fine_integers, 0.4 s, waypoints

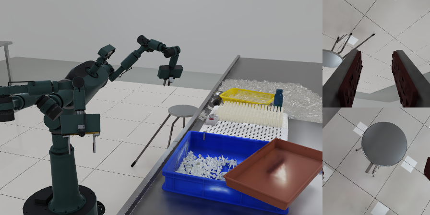R 551 -682 186, 20 -46 -86, -87 -49 6, 86. L 666 362 173, -30 34 -89, -82 -57 5, 23. Base. Camera 1146 -1830 826, -22 91 -34, 97 23 0
55119,-68230,18580,24013,-13708,6027,8600,66553,36175,17331,-25644,13512,6510,2344,0,0,0

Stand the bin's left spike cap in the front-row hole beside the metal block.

55124,-68227,18592,24023,-13701,6037,8600,66545,36188,17331,-25636,13530,6499,2149,1845,-671,381
